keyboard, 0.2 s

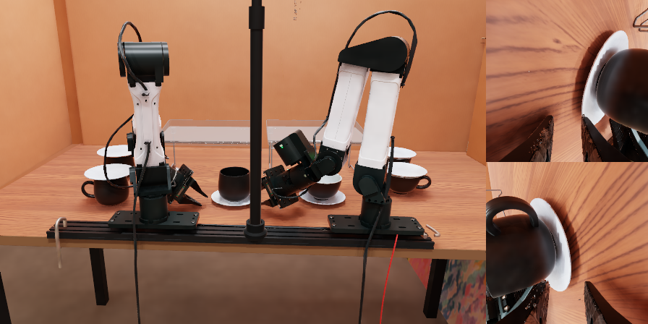R 49 404 957, -59 58 57, 41 82 -41, 27. L -114 418 977, 71 64 29, 58 -77 28, 26. Camera 443, 0 31 95, 100 0 0

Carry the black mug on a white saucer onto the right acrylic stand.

R> s1 x1 L> a1 x1
